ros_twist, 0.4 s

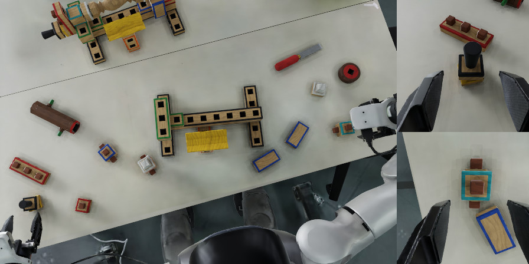R 208 -376 58, 2 27 -96, 100 -6 1, 51. L 169 433 60, 86 -8 -50, -9 -100 0, 54. Camera 146 32 834, 16 -4 -99, -22 -98 0

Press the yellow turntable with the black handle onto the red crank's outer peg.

right_twist: {linear: {x: 0.002, y: 0.001, z: 0.000}, angular: {x: 0.00, y: 0.00, z: 0.00}}
right_gripper: {position: 0.051}
left_twist: {linear: {x: 0.032, y: -0.001, z: -0.044}, angular: {x: 0.00, y: -0.01, z: 0.01}}
left_gripper: {position: 0.055}
